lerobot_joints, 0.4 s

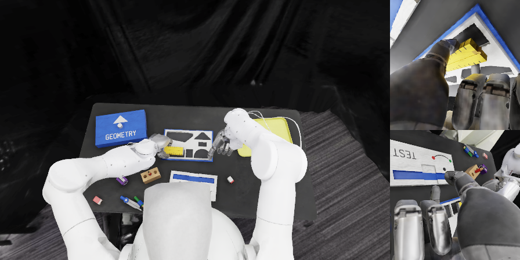R joints 117 -10 -74 69 21 47 -19, 411 -101 160, -76 50 -42, -31 29 90, 21, tips -43 -82 197, -41 -108 196, -22 -77 99, -3 -78 93, 16 -85 82. L joints 97 -35 -42 88 -74 -8 -20, 491 104 47, -1 -14 -99, 100 -7 0, 38, tips -50 70 198, -52 118 198, -28 75 100, -8 77 94, 9 86 86. Camera 78 -28 1154, 43 -1 -90, -1 -100 0
{"right_j1.pos": 117.0, "right_j2.pos": -9.6, "right_j3.pos": -74.0, "right_j4.pos": 68.9, "right_j5.pos": 20.8, "right_j6.pos": 46.5, "right_j7.pos": -18.8, "right_grip.pos": 22, "right_thumb_x.pos": -43.3, "right_thumb_y.pos": -81.6, "right_thumb_z.pos": 196.7, "right_index_x.pos": -41.3, "right_index_y.pos": -107.6, "right_index_z.pos": 195.8, "right_middle_x.pos": -22.3, "right_middle_y.pos": -77.1, "right_middle_z.pos": 98.6, "right_ring_x.pos": -2.7, "right_ring_y.pos": -78.1, "right_ring_z.pos": 93.0, "right_little_x.pos": 15.9, "right_little_y.pos": -85.0, "right_little_z.pos": 82.5, "left_j1.pos": 96.7, "left_j2.pos": -35.1, "left_j3.pos": -41.8, "left_j4.pos": 88.4, "left_j5.pos": -73.9, "left_j6.pos": -8.0, "left_j7.pos": -19.7, "left_grip.pos": 40, "left_thumb_x.pos": -50.2, "left_thumb_y.pos": 69.8, "left_thumb_z.pos": 198.3, "left_index_x.pos": -51.6, "left_index_y.pos": 117.7, "left_index_z.pos": 198.0, "left_middle_x.pos": -27.6, "left_middle_y.pos": 74.9, "left_middle_z.pos": 99.9, "left_ring_x.pos": -7.9, "left_ring_y.pos": 76.9, "left_ring_z.pos": 94.0, "left_little_x.pos": 9.4, "left_little_y.pos": 85.9, "left_little_z.pos": 86.2}

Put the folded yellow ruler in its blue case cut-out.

{"right_j1.pos": 99.5, "right_j2.pos": -9.5, "right_j3.pos": -55.5, "right_j4.pos": 56.0, "right_j5.pos": 3.0, "right_j6.pos": 24.1, "right_j7.pos": -1.1, "right_grip.pos": 24, "right_thumb_x.pos": -43.3, "right_thumb_y.pos": -81.6, "right_thumb_z.pos": 196.7, "right_index_x.pos": -41.3, "right_index_y.pos": -107.5, "right_index_z.pos": 195.8, "right_middle_x.pos": -22.3, "right_middle_y.pos": -77.2, "right_middle_z.pos": 98.6, "right_ring_x.pos": -2.7, "right_ring_y.pos": -78.1, "right_ring_z.pos": 93.0, "right_little_x.pos": 15.9, "right_little_y.pos": -85.0, "right_little_z.pos": 82.5, "left_j1.pos": 96.7, "left_j2.pos": -35.1, "left_j3.pos": -41.8, "left_j4.pos": 88.4, "left_j5.pos": -73.9, "left_j6.pos": -8.0, "left_j7.pos": -19.7, "left_grip.pos": 31, "left_thumb_x.pos": -50.3, "left_thumb_y.pos": 69.6, "left_thumb_z.pos": 198.4, "left_index_x.pos": -51.6, "left_index_y.pos": 117.7, "left_index_z.pos": 198.0, "left_middle_x.pos": -27.6, "left_middle_y.pos": 74.9, "left_middle_z.pos": 99.9, "left_ring_x.pos": -7.8, "left_ring_y.pos": 76.8, "left_ring_z.pos": 94.2, "left_little_x.pos": 9.4, "left_little_y.pos": 86.0, "left_little_z.pos": 86.1}
